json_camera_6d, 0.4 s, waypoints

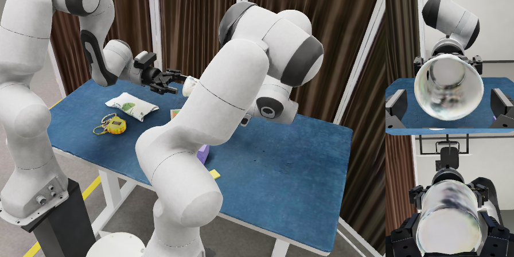R 39 -135 1209, -91 -27 32, -42 57 -71, 58. L -40 -160 1236, 90 29 -32, -43 57 -70, 85. Camera 856, 1 -77 -64
{"right": {"position": [0.039, -0.135, 1.209], "rotation": [-0.007, 0.777, 0.630, -0.416, 0.570, -0.708], "gripper": 0.058}, "left": {"position": [-0.040, -0.160, 1.236], "rotation": [0.019, -0.769, -0.639, -0.430, 0.571, -0.699], "gripper": 0.085}}

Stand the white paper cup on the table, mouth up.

{"right": {"position": [0.039, -0.135, 1.209], "rotation": [-0.009, 0.776, 0.630, -0.416, 0.571, -0.708], "gripper": 0.018}, "left": {"position": [-0.017, -0.154, 1.228], "rotation": [0.019, -0.771, -0.636, -0.427, 0.569, -0.703], "gripper": 0.085}}
